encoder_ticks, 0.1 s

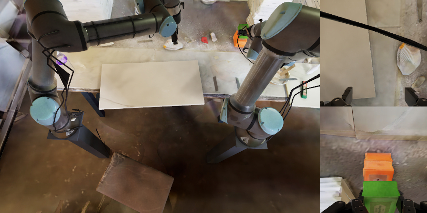R joints 71 -70 128 -186 -78 -15, 622 -520 95, 64 0 -77, 0 100 0, 54. L joints 30 -60 72 -111 -95 30, 464 -81 205, 0 -18 -98, 100 -1 0, 88. Camera -311 -25 1015, 41 1 -91, 4 -100 1
2852,1249,3504,-69,1165,1873,54,2391,1369,2870,783,968,2391,88

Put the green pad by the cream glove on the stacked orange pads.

2851,1251,3506,-73,1163,1878,14,2391,1369,2870,783,968,2391,88
